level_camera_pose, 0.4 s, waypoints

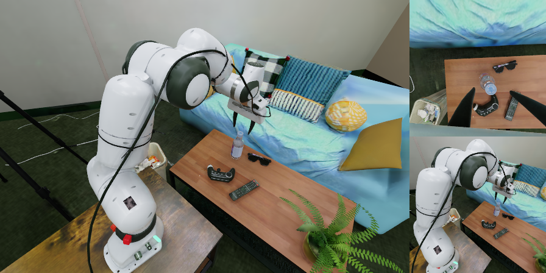R 209 647 720, 0 100 0, 73 0 -68, 85. Camera 873, 1 70 71, 100 -2 0
R552662430500600500573500432085

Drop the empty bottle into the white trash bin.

R553663430500600500573500432085
